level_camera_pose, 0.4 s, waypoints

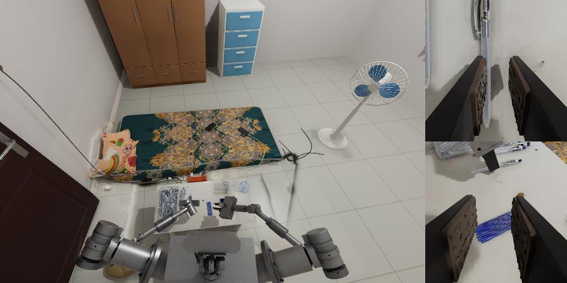R 38 1360 454, -73 62 27, 34 0 94, 25. L -155 1468 507, 0 96 29, 100 0 2, 17. Camera 1498, 1 79 62, 100 -1 0
R510840363427562527534500594025 L461867377500596529600500502017

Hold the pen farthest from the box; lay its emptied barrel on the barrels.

R510840363427562527534500594024 L461868377498596529600501503016
